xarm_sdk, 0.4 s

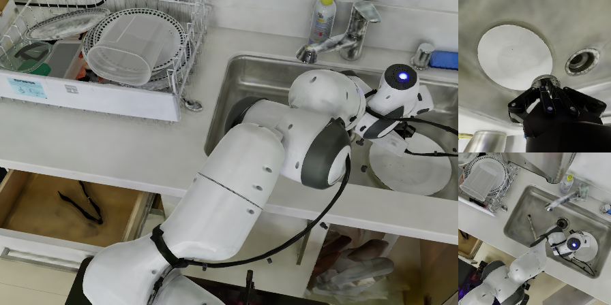R 706 -425 93, 31 -17 -93, 45 89 -1, 15. Camera -194 -134 1155, 57 11 -81, 18 -98 0
arm.set_servo_cartesian([706.3, -425.2, 93.2, -179.2, 20.9, 153.3])
arm.set_gripper_position(142)

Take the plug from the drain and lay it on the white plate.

arm.set_servo_cartesian([663.5, -499.0, 82.2, -180.1, 19.5, 151.2])
arm.set_gripper_position(2)
